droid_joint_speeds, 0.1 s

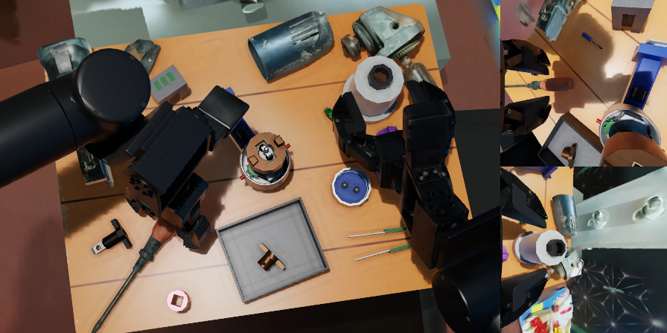R joints 1 -23 24 -106 -26 29 -16, 501 -126 72, 84 21 -51, 25 -97 1, 77. L joints -60 33 -87 -81 137 68 68, 298 149 34, -20 11 -97, -51 -86 0, 43. Camera 192 28 1016, 19 1 -98, 7 -100 0

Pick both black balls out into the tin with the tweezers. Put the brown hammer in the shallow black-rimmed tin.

[0.28, -0.01, -0.28, -0.70, -0.38, 0.59, -0.37, 0.07, 0.03, 0.36, 0.22, -0.79, -0.36, -0.01, -0.13, 0.47]
